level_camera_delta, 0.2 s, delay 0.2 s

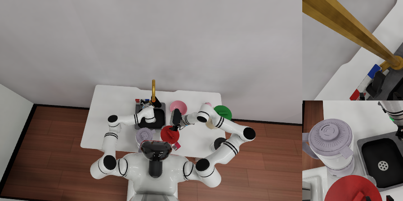R 134 1056 295, -39 92 8, 21 0 98, 30. L -58 1164 506, -15 79 59, 57 56 -60, 55. Camera 1345, 0 91 42, 100 0 0

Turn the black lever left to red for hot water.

R560518513503531504499 L529510527522496497501
